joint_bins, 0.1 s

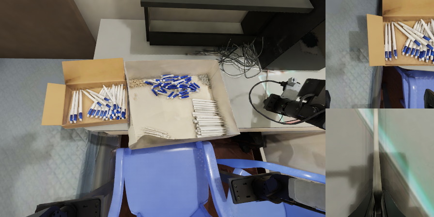R joints -25 91 38 -2 0 0, 323 -485 17, 51 -24 -82, -42 -91 0, 10. L joints 14 78 98 -84 6 12, 277 384 296, 45 0 -89, 2 -100 1, 98. Camera 153 35 530, 33 -8 -94, -11 -99 5

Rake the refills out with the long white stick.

128 132 126 130 128 128 16 128 128 128 128 128 128 255
